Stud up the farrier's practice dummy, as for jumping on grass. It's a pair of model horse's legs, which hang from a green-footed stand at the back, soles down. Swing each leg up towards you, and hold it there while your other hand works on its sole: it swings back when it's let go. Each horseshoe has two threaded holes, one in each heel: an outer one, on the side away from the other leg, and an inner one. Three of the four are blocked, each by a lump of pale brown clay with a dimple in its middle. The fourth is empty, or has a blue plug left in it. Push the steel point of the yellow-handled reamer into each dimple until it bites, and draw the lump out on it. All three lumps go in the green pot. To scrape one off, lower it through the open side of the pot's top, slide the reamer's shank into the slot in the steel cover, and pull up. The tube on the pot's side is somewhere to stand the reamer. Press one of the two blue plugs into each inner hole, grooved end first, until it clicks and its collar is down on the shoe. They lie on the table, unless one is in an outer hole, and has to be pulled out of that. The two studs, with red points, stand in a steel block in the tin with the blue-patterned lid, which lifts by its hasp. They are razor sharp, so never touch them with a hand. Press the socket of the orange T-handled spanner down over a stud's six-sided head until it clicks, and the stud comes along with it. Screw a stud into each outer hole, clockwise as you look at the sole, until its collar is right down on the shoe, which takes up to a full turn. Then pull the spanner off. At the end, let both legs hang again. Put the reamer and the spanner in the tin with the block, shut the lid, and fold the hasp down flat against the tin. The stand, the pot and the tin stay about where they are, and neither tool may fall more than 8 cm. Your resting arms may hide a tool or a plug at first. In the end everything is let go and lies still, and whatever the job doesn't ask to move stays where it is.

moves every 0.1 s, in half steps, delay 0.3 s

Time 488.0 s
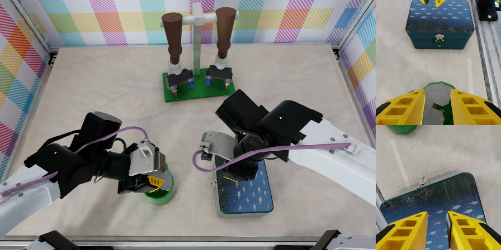C560 R528644303477597507533501594026 L486644297576565503505499400029

R561488558521554509516 L547522502500500500481
R561484558525554510524 L568530509500500500491
R560480559527554512517 L575534522500494497500
R563478556527554512524 L574534530503490497500
R565476556527556512516 L570530531504488495500
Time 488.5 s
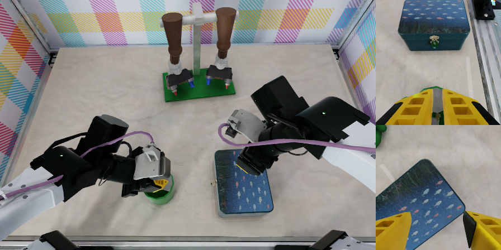C560 R540640311475594522561498579066 L490646294575566500501499400010

R569476554528556510508 L567528532505488494500
R572476551530556511500 L564530532504488493500
R574474548530556511500 L548520529504490493500
R574472545530554511500 L531508528504490493500
R571470543531552510500 L518496525504492493500
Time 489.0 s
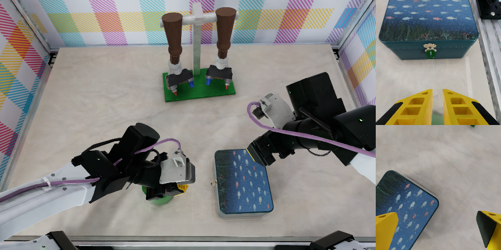C560 R552636318477589540583496556093 L502654294573568498500498400010

R565472538529546508500 L514496521502492494500
R556474533526542506500 L512500517501494496500
R540480530520530504500 L512500517501494496500
R535482526519526502500 L510500516501494496500
R535484523517526501500 L510500516501494496500
